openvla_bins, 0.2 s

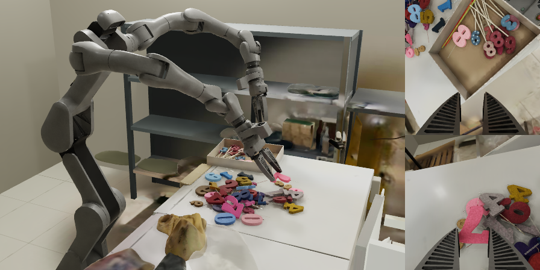R 285 153 1814, 57 82 8, -50 43 -75, 55. L 280 -77 2160, 18 98 -5, -38 11 92, 44. Camera 832, 0 -94 -34

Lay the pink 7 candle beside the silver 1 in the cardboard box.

128 115 124 128 128 128 108 128 128 128 128 128 128 95
